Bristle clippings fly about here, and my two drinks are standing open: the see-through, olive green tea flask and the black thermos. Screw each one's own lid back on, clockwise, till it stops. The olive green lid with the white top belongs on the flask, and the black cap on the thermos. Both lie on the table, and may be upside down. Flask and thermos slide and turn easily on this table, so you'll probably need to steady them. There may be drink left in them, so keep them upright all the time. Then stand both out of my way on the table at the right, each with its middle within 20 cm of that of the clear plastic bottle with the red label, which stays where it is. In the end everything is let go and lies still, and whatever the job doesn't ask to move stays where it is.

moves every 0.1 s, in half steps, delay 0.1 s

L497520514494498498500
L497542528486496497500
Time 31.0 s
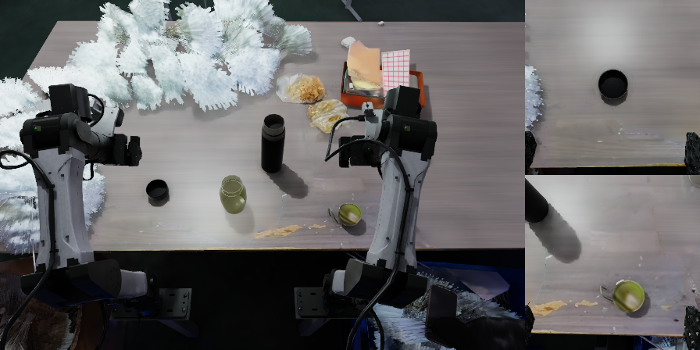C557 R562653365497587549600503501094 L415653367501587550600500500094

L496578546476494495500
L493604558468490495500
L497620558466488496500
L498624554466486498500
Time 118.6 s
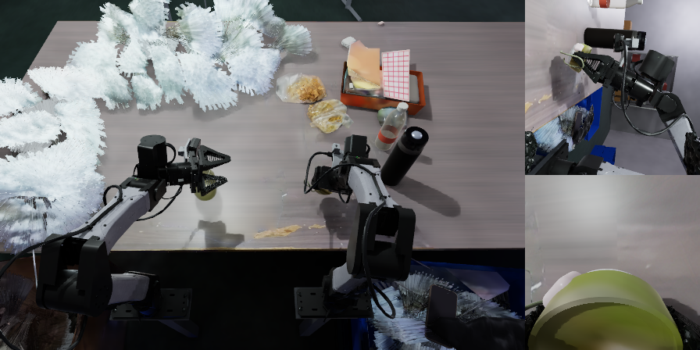C557 R548709381472586543595530501070 L479675367595519524516402511093

R353382557586442542490 L481502381497542468500
R350374537586438544490 L483504391501538474500
R349370509584432544490 L495482430517530483500
R353364485584428544490 L506464464531522489500
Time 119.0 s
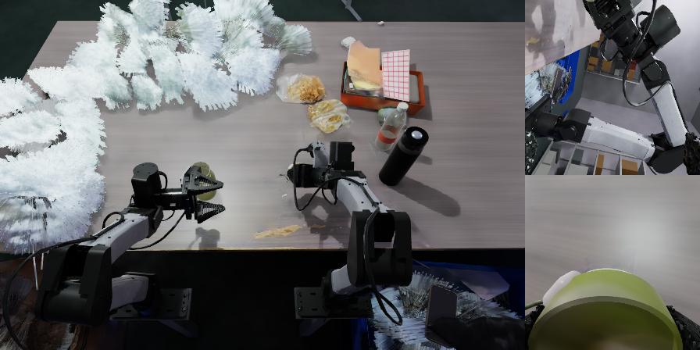C557 R527703386444562555583544535070 L477681351599506509504403523093

R362362460584426542490 L512448495538514492500
R371360438584424542490 L516448509538508494500
R386362415584424540490 L514458509532508495500
R397364397584422538490 L510468508526506497500
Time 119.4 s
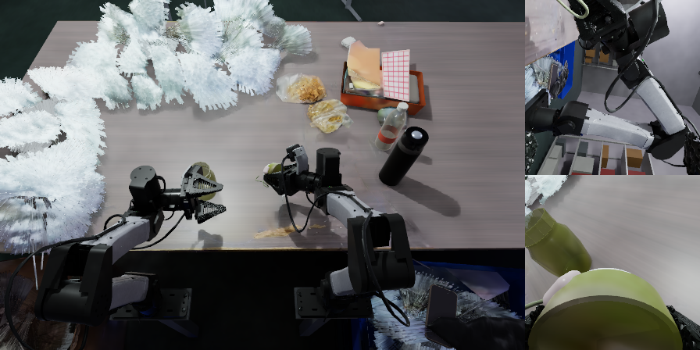C557 R507694378418534545556544570070 L478677350600502505501401514093

R413370382584422536490 L504478504520504497500
R428376371585424534490 L504484502516504497500
R450392376577432528490 L504484502516504499500
R463404386569442523490 L504486500514504499500
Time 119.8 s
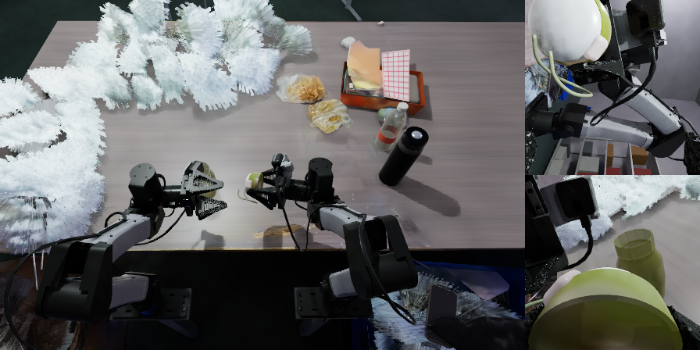C557 R494684362402510519521528594070 L479675350600501504501400510093

R482422423555460519490 L504488500512504499500
R490440451541476512490 L502492498510504498500
R497456474530488509490 L500496500506502498500
R499466484522492505490 L500496498
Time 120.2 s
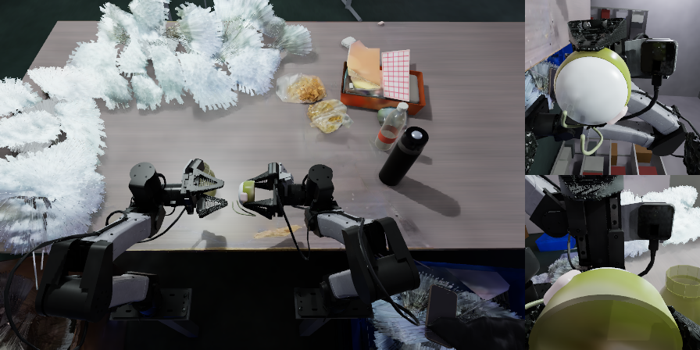C557 R491677352400500502502511599070 L479674351600500504500400505093

R499468486518494505490 L500496496
R499472488516496505490
R498474492514496505490
R498480494510498502490
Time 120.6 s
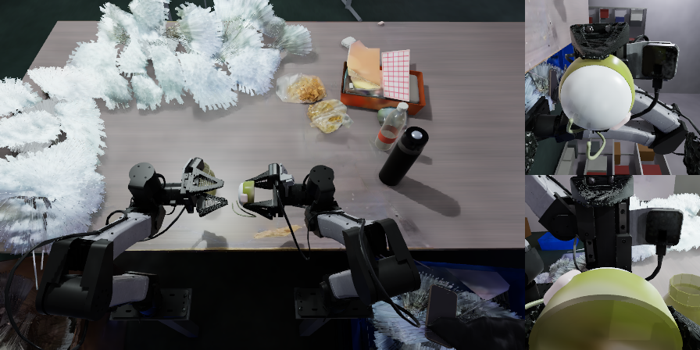C557 R491674351400499499499505600070 L479673351600500503500400503093

R498490498
R498492500
R500498504
R500502506
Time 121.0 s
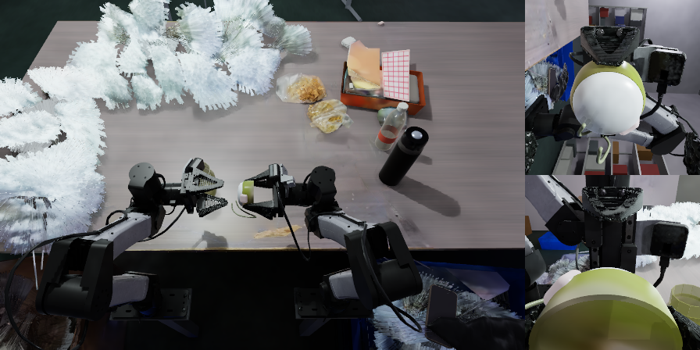C557 R491672350400498498498502600070 L479673351600500503500400504093

R500502506
R500502506
R500500506
R500502504
hold
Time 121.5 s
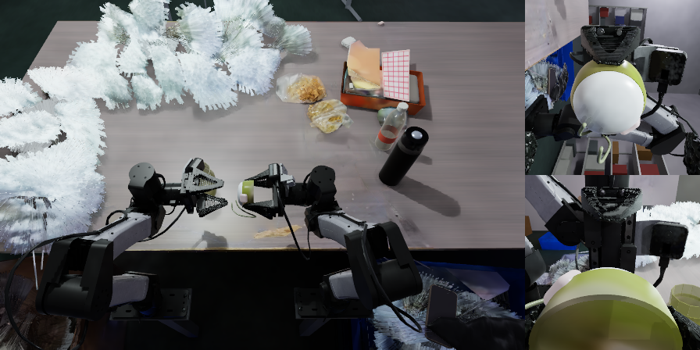C557 R491672350400498498498502600070 L479673351600500503500400504093

hold
hold
hold
L512502501
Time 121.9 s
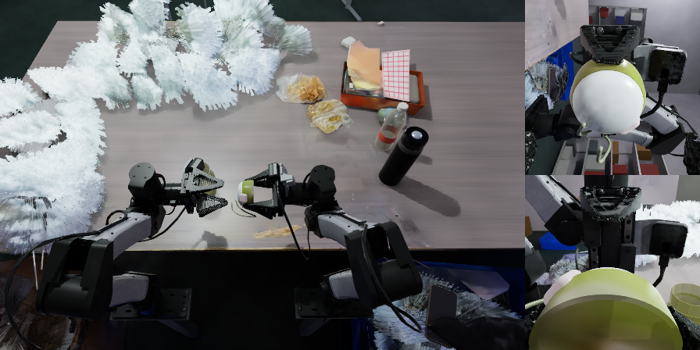C557 R491672350400498498498503600070 L479673351600500503500400504093

L524504503
L542504506
L553504514
L555502521500490500500
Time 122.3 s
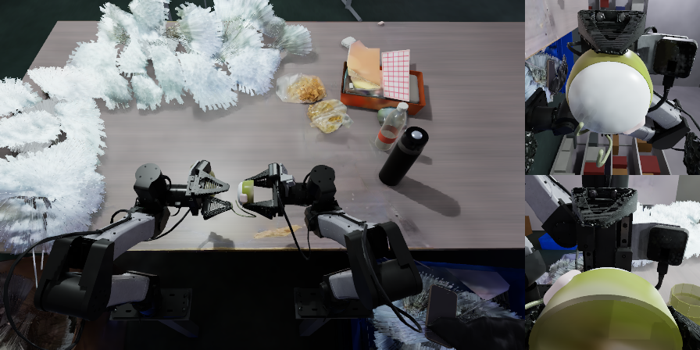C557 R491672350400498498498502600070 L484674348600500497500400505093

L553498524502488500500
L541492530506486500500
L533490530506486500500
L519492531506486498500
